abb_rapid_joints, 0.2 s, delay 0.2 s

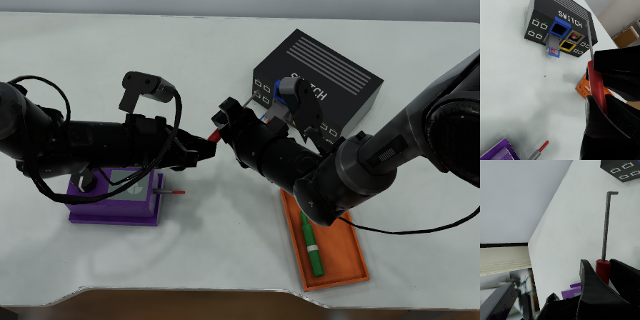R joints 44 126 -47 7 -48 76, 358 12 157, 70 52 -50, -28 -45 -85, 26. L joints -19 123 -42 54 -47 -50, 325 46 151, 31 -76 -58, -57 -63 53, 14. Camera 1 0 707, 48 -1 -88, 0 -100 1
T_ROB_R: MoveAbsJ [44.3,126.3,-46.7,7.0,-47.9,76.4], vmax, fine, tool0;
T_ROB_R: g_MoveTo 26.1;
T_ROB_L: MoveAbsJ [-19.3,123.3,-42.4,54.4,-46.8,-50.1], vmax, fine, tool0;
T_ROB_L: g_MoveTo 13.5;

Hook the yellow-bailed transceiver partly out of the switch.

T_ROB_R: MoveAbsJ [44.4,126.3,-46.8,7.5,-46.9,76.0], vmax, fine, tool0;
T_ROB_R: g_MoveTo 26.0;
T_ROB_L: g_MoveTo 0.0;
